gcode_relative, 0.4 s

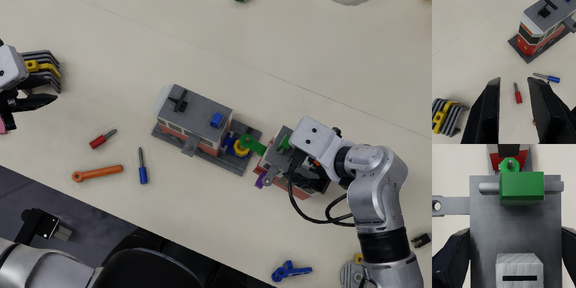R 321 -95 175, 4 58 -81, 99 -10 -3, 68. L 242 305 253, 57 -48 -67, -64 -77 -1, 24. Camera 105 -42 946, 23 10 -97, 40 -92 0

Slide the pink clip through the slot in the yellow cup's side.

T1 G91 G1 X0.1 Y11.3 Z-17.7 A-0.5 B0.7 C2.1 S27.3
T2 G91 G1 X-1.3 Y-0.3 Z-0.1 A0.1 B0.1 C-0.3 S24.7
